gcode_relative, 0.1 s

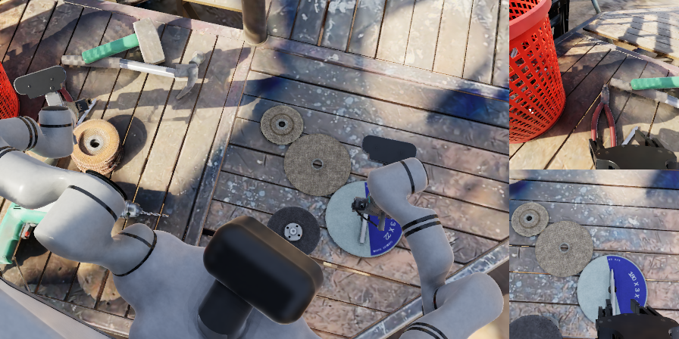R 383 -77 94, 12 5 -99, 41 -91 0, 39. L 208 613 66, 32 48 -82, 83 -56 0, 63. Camera -74 -106 1360, 29 21 -93, 58 -81 0

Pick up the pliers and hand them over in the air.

T1 G91 G1 X0.0 Y0.0 Z0.0 A0.0 B0.0 C0.0 S40.4
T2 G91 G1 X-1.9 Y4.2 Z-2.5 A0.3 B0.2 C-0.3 S64.2
